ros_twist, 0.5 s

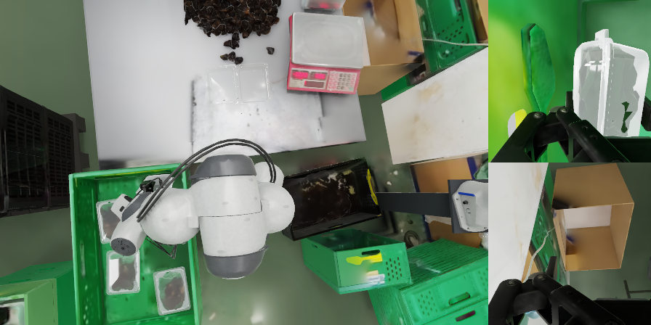R 346 -446 395, 46 0 -89, 1 100 1, 88. L 43 863 64, 45 -3 -89, -89 -10 -44, 61. Camera 37 617 1165, 10 -9 -99, -1 -100 9

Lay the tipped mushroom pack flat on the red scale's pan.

right_twist: {linear: {x: 0.000, y: 0.000, z: 0.000}, angular: {x: 0.00, y: 0.00, z: 0.00}}
right_gripper: {position: 0.088}
left_twist: {linear: {x: 0.001, y: 0.000, z: 0.000}, angular: {x: 0.00, y: 0.00, z: 0.00}}
left_gripper: {position: 0.021}
